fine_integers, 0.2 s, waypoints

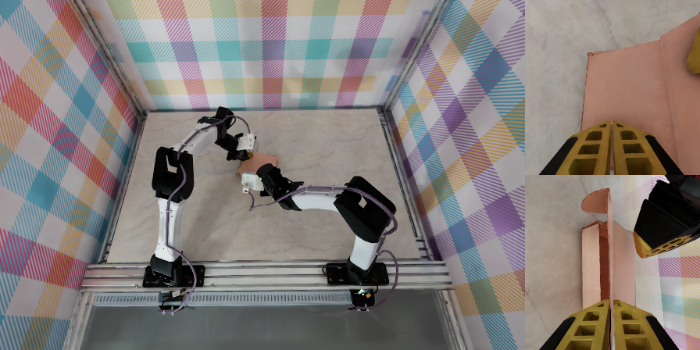R 348 3 89, 74 31 -60, 65 -11 75, 1. L 437 52 84, -1 -65 -76, -98 14 -11, 0. Camera -162 0 963, 50 0 -86, -1 -100 -1
34776,348,8852,17564,18192,11692,85,43681,5190,8371,16531,-19867,7291,0

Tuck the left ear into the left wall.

34701,183,7505,17594,18344,11302,0,43582,4774,7633,16587,-20039,7278,0
